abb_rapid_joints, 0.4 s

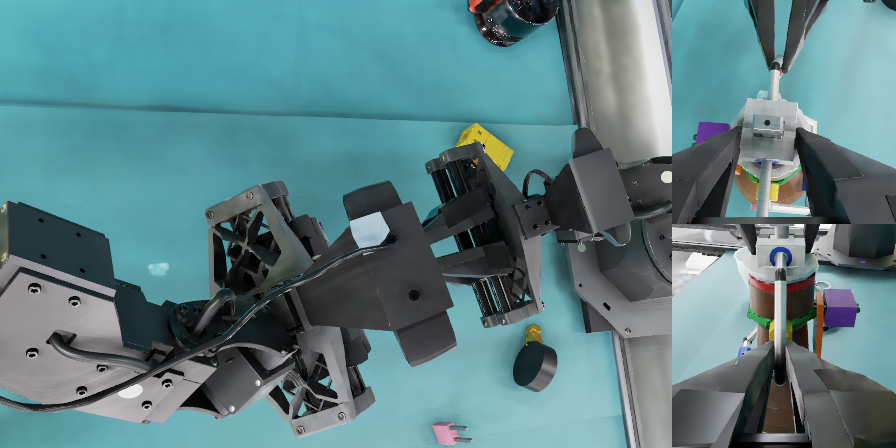R joints -10 -2 65 -27 -61 12, -30 -83 156, -25 96 -8, 97 25 -2, 3. L joints -16 0 20 51 35 -70, -49 -12 198, 25 -73 -64, -95 -32 0, 28. Camera -114 199 696, 19 -38 -90, -9 -92 37
T_ROB_R: MoveAbsJ [-9.9,-1.7,64.9,-26.5,-60.8,12.3], vmax, fine, tool0;
T_ROB_R: g_MoveTo 3.5;
T_ROB_L: MoveAbsJ [-16.4,0.3,19.7,50.7,35.4,-69.9], vmax, fine, tool0;
T_ROB_L: g_MoveTo 27.8;

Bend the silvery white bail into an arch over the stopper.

T_ROB_R: MoveAbsJ [-6.8,8.4,65.9,-19.4,-79.0,16.4], vmax, fine, tool0;
T_ROB_R: g_MoveTo 0.0;
T_ROB_L: g_MoveTo 0.0;
